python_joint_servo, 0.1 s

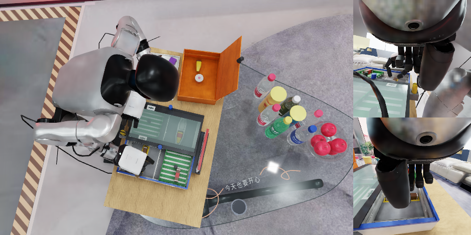R joints 35 -14 7 -41 -81 20 -21, 70 -184 230, 5 7 -100, 99 -12 4, 28, tips 6 93 209, -10 168 199, -14 78 131, -32 79 122, -52 87 115. L joints -25 47 -31 -27 78 -47 21, -25 -62 300, -59 -35 -73, 12 86 -50, 29, tips -57 -95 195, -71 -171 185, -50 -79 119, -66 -79 108, -83 -83 96. Camera 234 -315 1457, -4 27 -96, 99 16 0
right.servo_j([0.605, -0.242, 0.130, -0.715, -1.413, 0.350, -0.363])
right.gripper.move(0.028)
right.move_thumb(0.006, 0.093, 0.209)
right.move_index(-0.010, 0.168, 0.199)
right.move_middle(-0.014, 0.078, 0.131)
right.move_ring(-0.032, 0.079, 0.122)
right.move_little(-0.052, 0.087, 0.115)
left.servo_j([-0.431, 0.821, -0.535, -0.463, 1.353, -0.824, 0.374])
left.gripper.move(0.029)
left.move_thumb(-0.057, -0.095, 0.195)
left.move_index(-0.071, -0.171, 0.185)
left.move_middle(-0.050, -0.079, 0.119)
left.move_ring(-0.066, -0.079, 0.108)
left.move_little(-0.083, -0.083, 0.096)

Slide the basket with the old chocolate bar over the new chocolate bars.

right.servo_j([0.613, -0.268, 0.159, -0.748, -1.431, 0.312, -0.359])
right.gripper.move(0.036)
right.move_little(-0.051, 0.087, 0.115)
left.gripper.move(0.030)
left.move_index(-0.071, -0.170, 0.185)
